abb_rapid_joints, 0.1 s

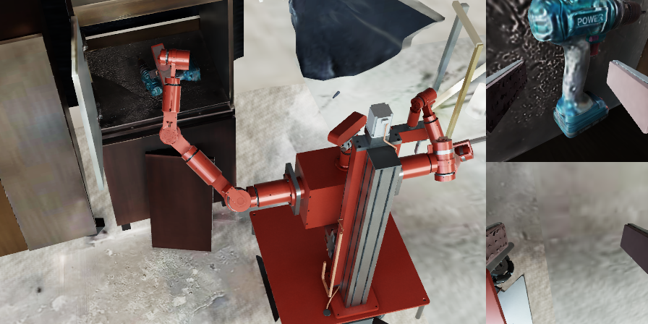R joints 141 -58 -102 -102 51 142 26, 368 -415 -338, 0 -1 -100, -1 -100 1, 94. L joints -42 55 -11 -49 -87 106 -111, 591 536 106, 55 -3 -83, 83 13 55, 67. Torso joints 120. Base. Head 33 13. Camera -1440 710 2032, 62 -15 -77, -23 -97 0
T_ROB_R: MoveAbsJ [140.8,-57.7,-101.7,-101.5,51.1,142.0,26.1], vmax, fine, tool0;
T_ROB_R: g_MoveTo 94.0;
T_ROB_L: MoveAbsJ [-42.0,54.9,-10.9,-48.7,-86.6,105.9,-111.5], vmax, fine, tool0;
T_ROB_L: g_MoveTo 67.0;
Set_torso [120.1];
Set_base [0.0,0.0,0.0];
Set_head [32.9,13.4];

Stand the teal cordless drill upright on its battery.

T_ROB_L: g_MoveTo 66.6;
Set_base [1.9,0.3,-0.3];
Set_head [32.8,13.4];
